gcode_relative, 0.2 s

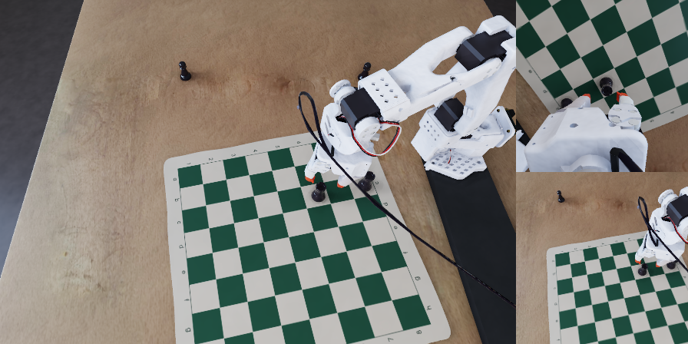R 194 63 58, 0 -1 -100, 95 -33 0, 34. Camera 293 285 493, 0 -48 -88, -100 5 -3

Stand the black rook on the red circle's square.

G91 G1 X-0.1 Y0.5 Z-2.8 A0.3 B-0.8 C0.0 S34.1
